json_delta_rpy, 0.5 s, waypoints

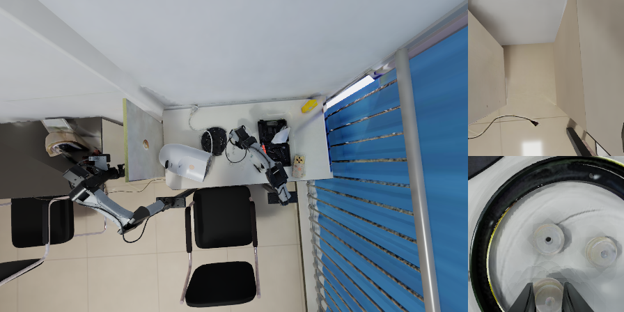R 424 -105 24, 20 26 -94, 83 -55 2, 19. L 274 566 319, 48 -1 -88, 0 -100 1, 98. Camera 249 -73 1207, 5 1 -100, -4 -100 -1

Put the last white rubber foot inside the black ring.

{"right": {"position": {"x": 0.2, "y": 0.0, "z": -12.3}, "rotation": {"roll": 0.4, "pitch": 1.8, "yaw": 1.0}, "grip": 0.00}, "left": {"position": {"x": 0.0, "y": -0.1, "z": 0.1}}}
